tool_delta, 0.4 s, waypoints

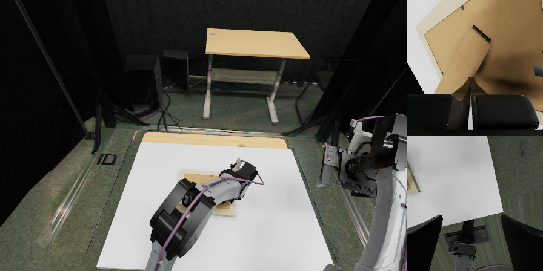R 384 489 297, 13 88 47, 96 1 -30, 87. L 46 752 422, -32 76 56, 70 59 -39, 0. Camera 796, 2 71 70, 100 -3 0

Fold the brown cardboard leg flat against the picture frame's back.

R500500500 L477489514505507497500
